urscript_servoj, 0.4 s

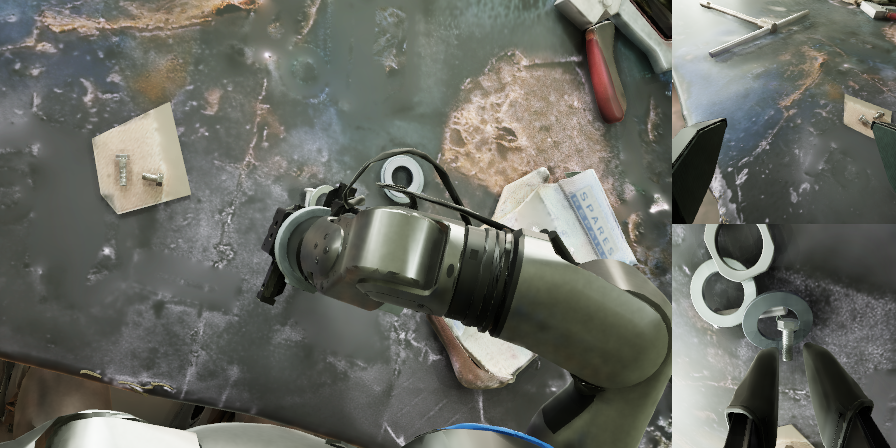R joints -135 -19 99 -5 -55 -65 17, 206 33 18, 23 -1 -97, -97 4 -23, 15. L joints 26 54 82 -6 -40 43 -85, 162 341 136, 83 -48 -28, -49 -87 4, 82. Camera 72 245 705, 21 -34 -92, 27 -88 39
servoj([-2.3611, -0.3343, 1.7257, -0.0917, -0.9545, -1.1312, 0.2924]) # right
rq_move(209) # right
servoj([0.4560, 0.9358, 1.4337, -0.1097, -0.7063, 0.7503, -1.4879]) # left
rq_move(1) # left

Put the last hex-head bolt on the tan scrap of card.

servoj([-2.3678, -0.3381, 1.7211, -0.0927, -0.9715, -1.1365, 0.2772]) # right
rq_move(255) # right
rq_move(0) # left
